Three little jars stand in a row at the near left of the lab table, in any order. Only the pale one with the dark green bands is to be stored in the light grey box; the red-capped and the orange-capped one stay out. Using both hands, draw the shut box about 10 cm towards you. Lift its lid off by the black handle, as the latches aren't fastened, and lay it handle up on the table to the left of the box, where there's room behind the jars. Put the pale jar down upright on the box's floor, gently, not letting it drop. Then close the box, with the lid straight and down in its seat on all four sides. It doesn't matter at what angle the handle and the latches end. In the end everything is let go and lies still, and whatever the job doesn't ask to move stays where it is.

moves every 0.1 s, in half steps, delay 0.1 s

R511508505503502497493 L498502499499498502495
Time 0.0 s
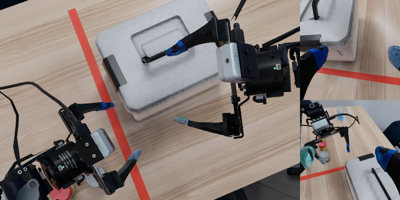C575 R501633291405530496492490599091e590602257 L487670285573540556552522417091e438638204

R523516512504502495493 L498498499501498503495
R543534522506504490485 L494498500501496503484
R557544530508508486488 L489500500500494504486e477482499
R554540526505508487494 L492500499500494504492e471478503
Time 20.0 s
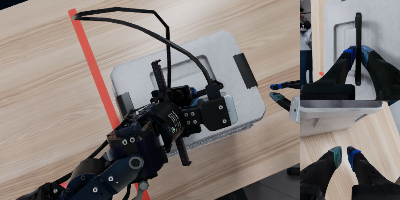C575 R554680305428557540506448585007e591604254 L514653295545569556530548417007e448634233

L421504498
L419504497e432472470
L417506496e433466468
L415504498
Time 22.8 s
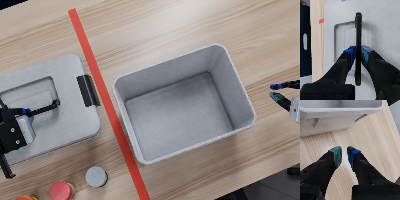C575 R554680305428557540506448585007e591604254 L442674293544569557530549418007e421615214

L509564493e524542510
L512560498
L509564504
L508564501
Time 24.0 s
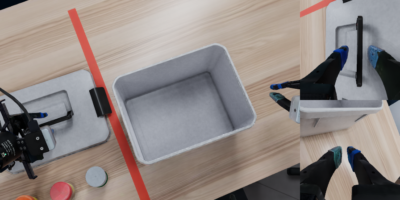C575 R554680305428557540506448585007e591604254 L444698294545569557530549418032e434629224

L496508494
L499508493
L499508493
L489496485
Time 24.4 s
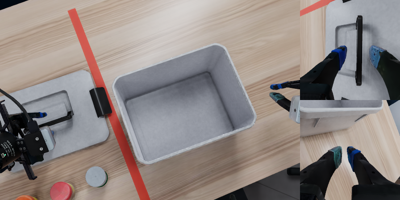C575 R554680305428557540506448585007e591604254 L444698294545569557530548418035e433629223

L482484475
L459464464
L437452453496496505500
L436454465498494506500
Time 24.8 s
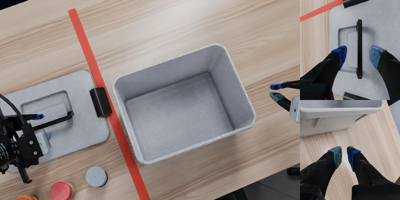C575 R554680305428557540506448585007e591604254 L441690290547568556529548417035e429626218

L444464479498496504500
L466484488
L484496496
L493506495
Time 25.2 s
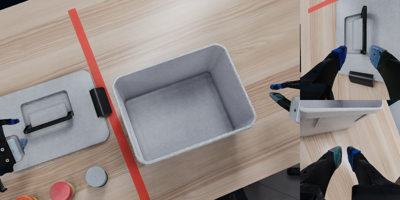C575 R554680305428557540506448585007e591604254 L434685287546568557530549418035e425622214

L496508494
L494508493
L494508493
L494508493
L494506493
L495506491
L497508492
L496508494
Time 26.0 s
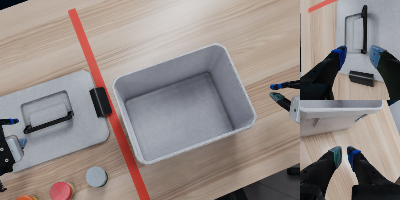C575 R554680305428557540506448585007e591604254 L434685287546568557530549418035e425622214

L496508494
L496508494
L494508493
L494508493
L494508493
L494506493
L497506492
L497506492
L496508494
L496508494
L494508493
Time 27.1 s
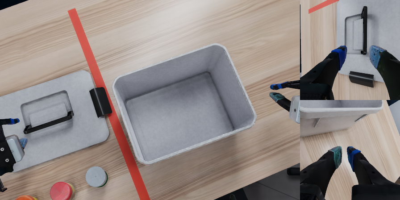C575 R554680305428557540506448585007e591603254 L434685287546568557530549418035e425622214

L494508493
L494508493
L494508493
L496508494
L496508494
R497486501499498497500 L494506493
R493472501498498495500 L495508491
R479448504493496491510 L496508494
R467432502490496487510 L496508494
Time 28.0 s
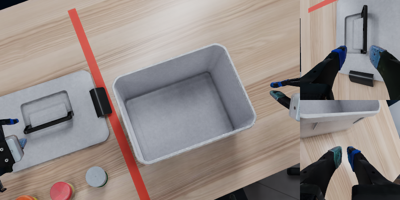C575 R553677305430560539504449586009e592599254 L434685287545568557530549418035e425622214

R448440500493494486512 L496508494
R437460491491494485507 L494506493
R438476488492494493500 L494506493
R436486487494494493507 L494508493
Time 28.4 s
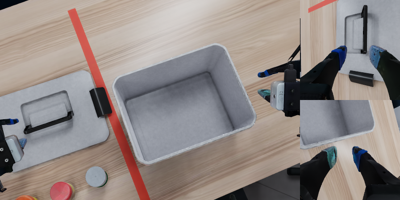C575 R543668305435569532497455589023e592590254 L434685287545568557530549418035e425622214

R433496485493498491507 L496508494
R417496481491496494500 L496508494
R417496477491494494507 L494506493
R417494477491496494506 L494506493
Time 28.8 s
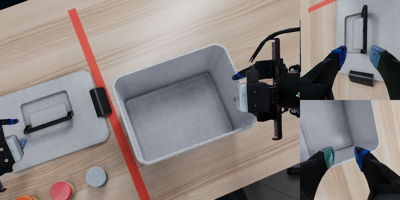C575 R532668302442576528492461592030e592594255 L434685287545568557530549418035e425622214

R415494474491496496500 L496506494
R415494470491494496507 L496508494
R418496469491494494507 L496508494
R417494466493494495500 L496508494
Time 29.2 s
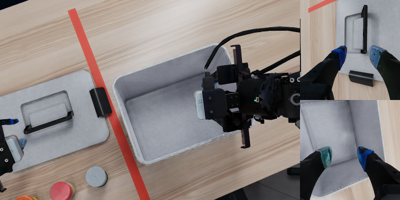C575 R518668297448582522488467594039e589607257 L434685287545568557530549418035e425622214

R417494464493494497507 L494508493
R417496460489494495506 L494506493
R418496462490494494500 L497506492
R441494476496494500500 L496506494
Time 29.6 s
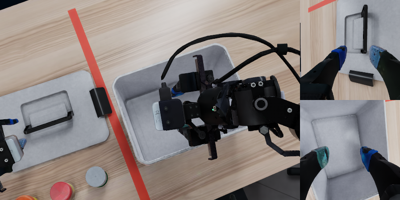C575 R505668291454587516484474595046e580619261 L434685287545568557530549418035e425622214

R443494475496494500507e456520528 L496508494
R442500472493498491507e441522534 L496508494
R424498463490494492500 L494508493
R447496476494496498500 L494508493
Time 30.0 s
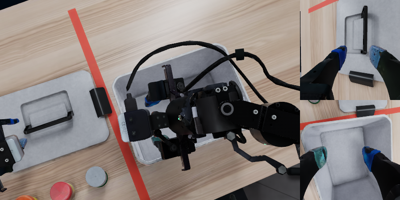C575 R494668286458590511481479596053e570625267 L434685287546568557530549418035e425622214

R450500475493496497506 L494508493
R445506471491498490506 L494508493
R427502462490494492500 L494508493
R434514456490494492507e425498525 L494506493
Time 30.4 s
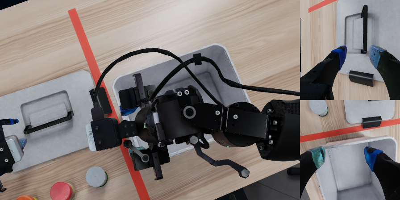C575 R484669281463593506479485596058e557629270 L434685287545568557530549418035e425622214

R443530453489496489507e433494520 L496506494
R459532462494494489500 L496508494
R471534466493496491506 L496508494
R480536470494498493505 L496506494
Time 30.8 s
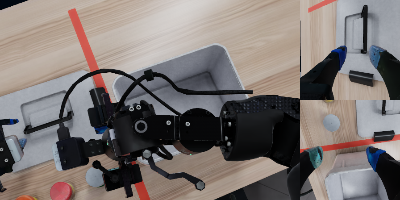C575 R475674273469595499475493597066e545630273 L434685287545568557530549418035e425622214

R487534473494498493500 L494506493
R490530472493498495500 L496508494
R491524479 L496508494
R493518484497498497500 L496508494
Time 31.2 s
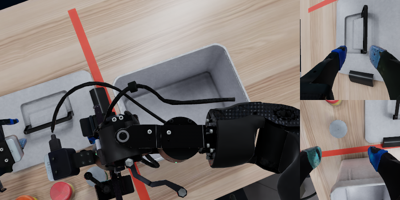C575 R472680269473596496474497596069e541631271 L434685287545568557530549418035e425622214

R495516485 L494508493
R495514485 L494506493
R495516485497498497500 L495508491
R496516488 L496508494
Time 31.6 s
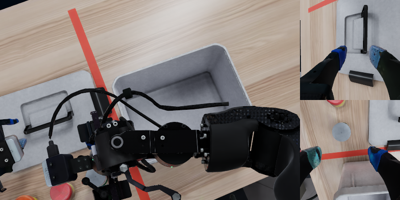C575 R471682267474597495473498596069e539632270 L434685287545568557530549418035e425622214

R495514487 L496508494
R496510488 L496506494
R499506491 L494506493
R500504496 L496508494
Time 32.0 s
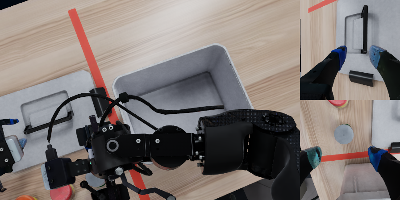C575 R471684266475597494473499596069e538633270 L434685287546568557530549418035e425622214

R500504496 L496508494
R500504496 L496508494
R500504496 L494506493
R500502496 L494508493
R500502496 L494508493
R500502494 L496508494
R500502496 L496506494
R500504496 L494506493
R500502496 L494506493
R500502496 L496508494
R500502496 L496508494
R500502496 L496508494
R500502496 L494508493
R500502496 L494506493
R500502496 L494506493
R500502496 L496508494
L496508494
L496506494
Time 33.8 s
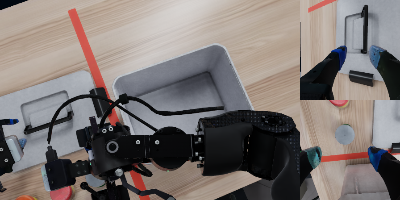C575 R471685265475597494473499596069e538633269 L434685287545568557530549418035e425622214

L496506494
L496508494
L496508494
L494506493
L494506493
R498512499 L496508494
R495522496 L496508494
R492542493 L496508494
R489554489 L494506493
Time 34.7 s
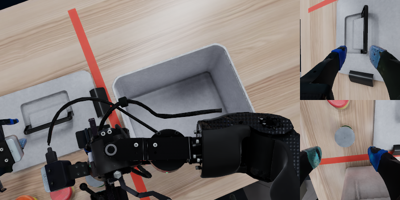C575 R470688265475597494473499596069e537634268 L434685287545568557530549418035e425622214

R491554490497500497491e483524467 L494508493
R493548491497498497491e484524465 L494508493
R490532492496500500495 L496506494
R494520493 L496506494
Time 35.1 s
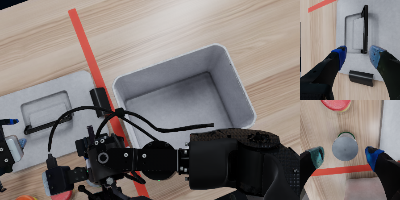C575 R468698263476597494473499596061e534637263 L434685287545568557530549418035e425622214

R497508501500500500460 L496508494
R500502500500500500460 L496508494
R500500500500500500460 L496506494
R500500500500500500461 L494506493
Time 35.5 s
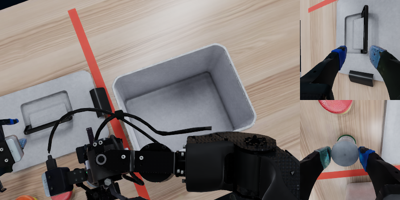C575 R467699263476597494473500596040e533638262 L434685287545568557530549418035e425622214

R500500500500500500461 L494508493
R500500500500500500461 L496508494
R500488500 L496508494
R500474500 L494506493
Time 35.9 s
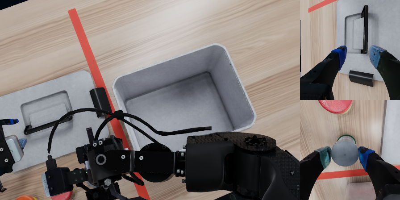C575 R467699263476597494473499596040e533638263 L434685287545568557530549418035e425622214

R498446504e506498502 L494508493
R499424508e504492512 L496508494
R499412513499506502490 L496506494
R503410519501512503490 L496506494
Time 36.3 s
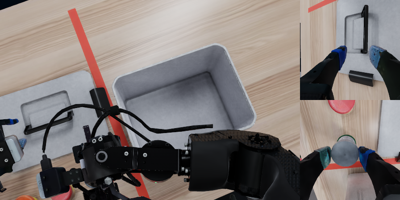C575 R468689262477597493473501596040e534637264 L434685287545568557530549418035e425622214

R511416531503524503490 L496506494
R520424536501530503490e520466545 L496506494
R527430539501534503490e525448560 L496508494
R532430550506536500490 L498508495
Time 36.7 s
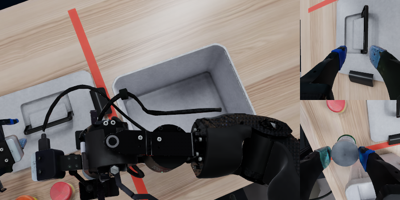C575 R470673266474597496490502600040e536633269 L434685287546568557530549418035e425622214

R538440550505538498490 L498506495
R541450549503538499490e538442544 L496506494
R552470553503538499490 L496506494
R559484556504538500490 L496506494
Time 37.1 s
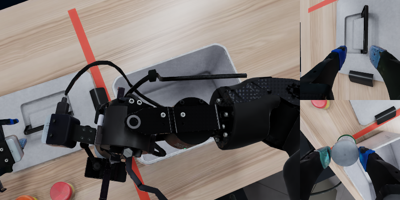C575 R479662276476597504520501598040e544622278 L434685287546568557530549418035e425622214

R540494536503522499490 L496506494
R541500532500522500490e544470509 L498506495
R552502536500530500490e553468507 L498506495
R549500539503524497490 L498506495
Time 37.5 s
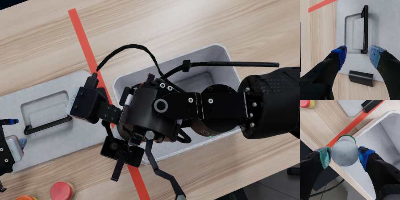C575 R486662281476597507535502594040e551619280 L434685287546568557530549418035e425622214

R542498539503526499490 L498506495
R550496542502532501490 L498506495
R542498534500524500490 L498506495
R542502530500524500490 L499504497
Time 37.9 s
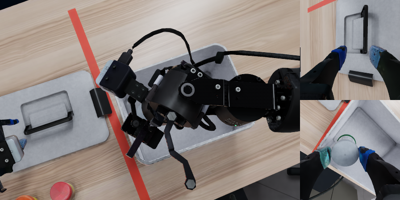C575 R496662289479597514552499585040e560616279 L434685287545569557530548418035e425622214

R544500531499528502490
R544500531500526500490e535480493
R537500526500520500490e528480494
R533498524501516498490
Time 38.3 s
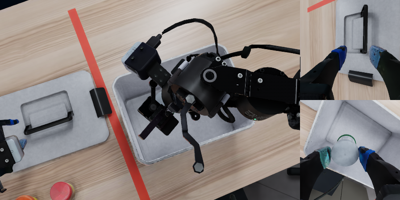C575 R504663294481597516566500575040e566614277 L434685287545569557530548418035e425622214

R527498524500516500490
R520498519500514500490
R517498518502512501490
R514498512500508500490
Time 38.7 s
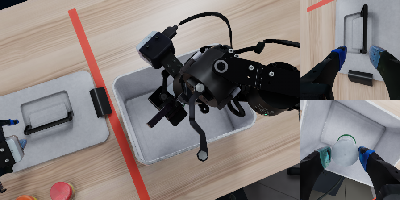C575 R508663298483597518572499569040e569613276 L434686287545569557530548418035e425622214

R513498510499508502490
R513498510499510502490
R515498511500510500490
R513498510500508500490
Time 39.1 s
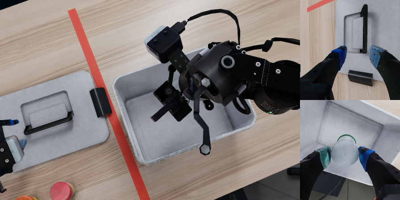C575 R510663299484597519575500566040e570612275 L434686287545569557530548418035e425622214

R508498507
R503498503
hold
hold
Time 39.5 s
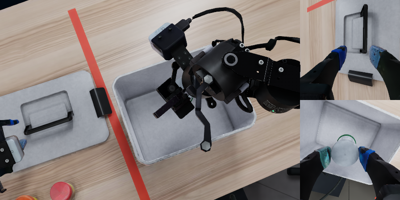C575 R511663300485597519577499564040e571612275 L434686287545569557530548418035e425622214

R501508503 L501502498
R501518503 L503504499
R503544499 L505506498502500501500
R503562499 L507508499
R502576494 L508508497502500501508
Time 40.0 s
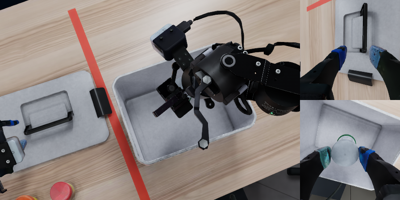C575 R511668301483596520578500563040e571614274 L434686287544569557529549418035e425622213

R502578496 L507508499504500502508
R502560494 L508506497503500499505
R502558494 L507506499
R499558497e488536482 L506504500504500500500
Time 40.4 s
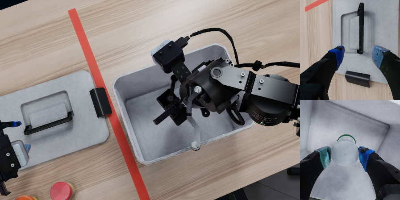C575 R512682301484597520578500563040e569619272 L435688286544569557529550418042e425623213

R502558496e486536481 L506504500
R499534493 L507502499
R499526497 L506502500
R497524503 L506502502
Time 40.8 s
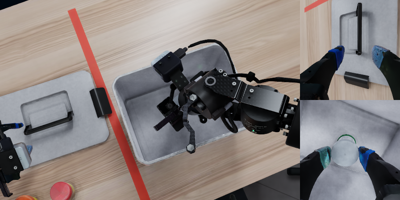C575 R512691300485597519578500563040e567624270 L435689285544569558528551419042e425623212

R500526500 L506502502503500499500
R498522499 L506502502
R498514499 L504502502
R498512499 L506502500502500501500
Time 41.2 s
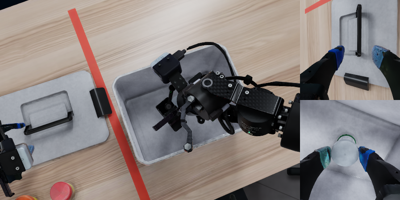C575 R512695300484597519578500562040e566626269 L436690285544568559528552419042e425624212

R500514500 L506504500
R500516500 L507504499
R499512497 L504502502503498499500
R498510499 L506502502
